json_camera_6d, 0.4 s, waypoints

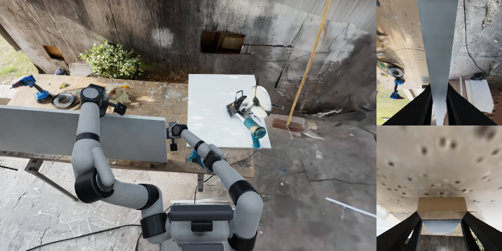R -98 55 1338, -3 11 99, -100 9 -4, 52. L -393 -44 899, -35 51 79, -6 82 -56, 17. Camera 1149, 0 -57 -82
{"right": {"position": [-0.098, 0.055, 1.338], "rotation": [0.093, 0.990, -0.104, -0.995, 0.090, -0.037], "gripper": 0.052}, "left": {"position": [-0.393, -0.044, 0.899], "rotation": [0.935, 0.245, 0.255, -0.063, 0.825, -0.562], "gripper": 0.017}}

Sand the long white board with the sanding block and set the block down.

{"right": {"position": [-0.101, 0.057, 1.339], "rotation": [0.097, 0.989, -0.113, -0.994, 0.092, -0.050], "gripper": 0.013}, "left": {"position": [-0.393, -0.044, 0.899], "rotation": [0.935, 0.245, 0.255, -0.064, 0.825, -0.561], "gripper": 0.000}}
